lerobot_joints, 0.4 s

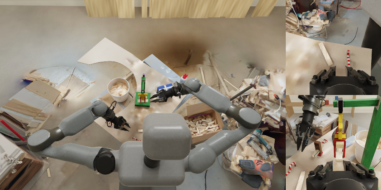R joints 46 31 -85 102 70 -11 -52, 431 -19 196, -6 83 -56, 100 7 0, 27. L joints 127 13 -81 -123 -37 4 61, 253 141 91, -22 -62 -75, -93 38 -4, 26. Camera -119 35 1295, 47 0 -88, 0 -100 -1
{"right_j1.pos": 45.7, "right_j2.pos": 30.8, "right_j3.pos": -84.8, "right_j4.pos": 101.7, "right_j5.pos": 70.1, "right_j6.pos": -10.6, "right_j7.pos": -52.3, "right_grip.pos": 30, "left_j1.pos": 127.2, "left_j2.pos": 13.1, "left_j3.pos": -80.8, "left_j4.pos": -122.5, "left_j5.pos": -37.2, "left_j6.pos": 3.7, "left_j7.pos": 60.9, "left_grip.pos": 29}

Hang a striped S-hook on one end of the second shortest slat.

{"right_j1.pos": 47.5, "right_j2.pos": 28.6, "right_j3.pos": -84.8, "right_j4.pos": 100.9, "right_j5.pos": 69.7, "right_j6.pos": -10.9, "right_j7.pos": -55.2, "right_grip.pos": 31, "left_j1.pos": 131.1, "left_j2.pos": 14.1, "left_j3.pos": -78.0, "left_j4.pos": -122.8, "left_j5.pos": -34.3, "left_j6.pos": -0.3, "left_j7.pos": 58.9, "left_grip.pos": 29}
